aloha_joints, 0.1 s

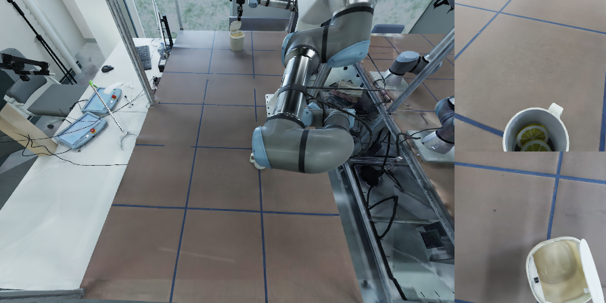R joints 94 -111 118 -98 136 -13, 344 -793 278, 4 3 -100, 16 -99 -2, 26. L joints 27 -53 -141 -83 -45 -150, 167 494 135, 57 22 -79, 35 -94 -1, 88. Camera 376 1122 1023, 2 -57 -82, -100 -4 0
[0.472, -0.927, -2.456, -1.455, -0.787, -2.620, 1.00, 1.644, -1.929, 2.051, -1.702, 2.375, -0.219, 0.29]

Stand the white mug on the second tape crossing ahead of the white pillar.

[0.533, -1.185, -2.350, -0.858, -0.691, -2.992, 1.00, 1.644, -1.928, 2.051, -1.701, 2.375, -0.219, 0.30]
